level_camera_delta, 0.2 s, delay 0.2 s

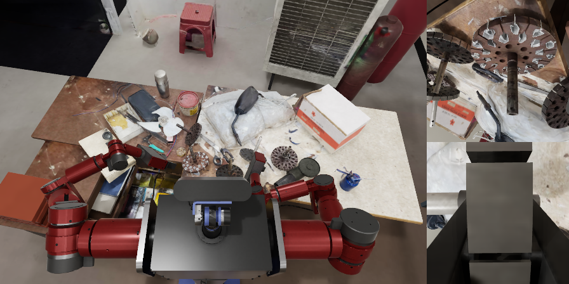R 213 1117 575, 11 59 80, -28 79 -54, 12. L -198 1083 545, 64 75 13, -62 42 67, 77. Camera 1255, 1 85 52, 100 -1 0

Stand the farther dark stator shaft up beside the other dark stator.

R539559442517509471488 L500500500500500500501
